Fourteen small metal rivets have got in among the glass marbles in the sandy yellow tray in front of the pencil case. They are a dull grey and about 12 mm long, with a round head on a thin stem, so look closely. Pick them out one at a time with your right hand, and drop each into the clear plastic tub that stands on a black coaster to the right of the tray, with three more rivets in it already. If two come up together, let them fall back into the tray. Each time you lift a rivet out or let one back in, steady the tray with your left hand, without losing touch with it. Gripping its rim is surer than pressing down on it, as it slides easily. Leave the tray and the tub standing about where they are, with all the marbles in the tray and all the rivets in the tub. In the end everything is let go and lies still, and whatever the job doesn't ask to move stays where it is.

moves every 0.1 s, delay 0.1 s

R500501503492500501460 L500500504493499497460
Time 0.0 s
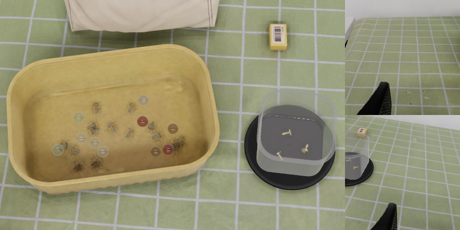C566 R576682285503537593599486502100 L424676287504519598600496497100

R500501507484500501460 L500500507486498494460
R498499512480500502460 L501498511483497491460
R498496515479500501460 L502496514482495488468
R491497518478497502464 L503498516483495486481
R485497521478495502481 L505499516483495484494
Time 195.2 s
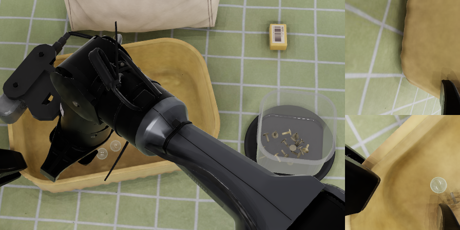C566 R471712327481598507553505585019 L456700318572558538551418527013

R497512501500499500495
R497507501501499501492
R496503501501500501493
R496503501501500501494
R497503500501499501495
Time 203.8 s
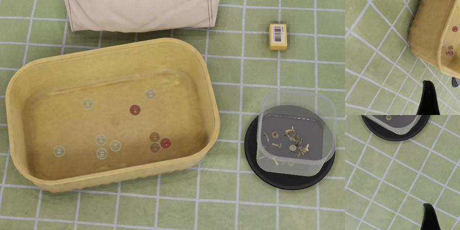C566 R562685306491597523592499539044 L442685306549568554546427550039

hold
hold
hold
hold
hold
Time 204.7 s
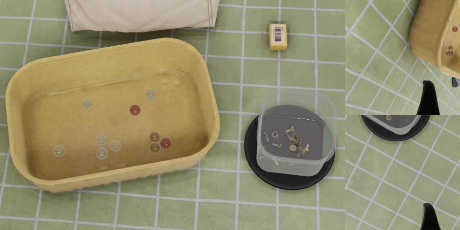C566 R562685306491597523592499539044 L442685306549568554546427551039

done
